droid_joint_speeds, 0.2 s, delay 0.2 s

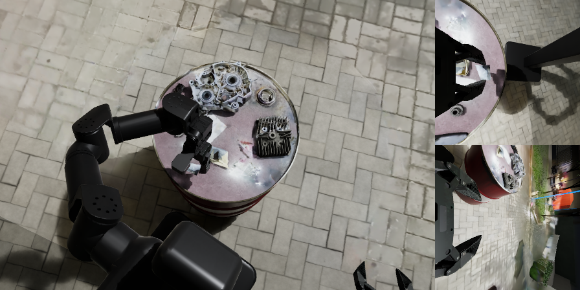R joints 7 -10 -45 -130 26 49 87, 379 -436 209, 75 33 -58, 40 -92 0, 95. L joints -41 50 -58 -94 -17 -49 -94, 301 209 61, -30 -5 -95, -8 100 -3, 47. Camera 140 -14 1320, 21 16 -96, 59 -81 0

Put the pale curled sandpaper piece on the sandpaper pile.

[0.00, 0.00, 0.00, 0.00, 0.00, 0.00, 0.00, 0.00, -0.46, -0.70, -0.23, 1.31, -0.04, -0.98, 0.03, 0.99]
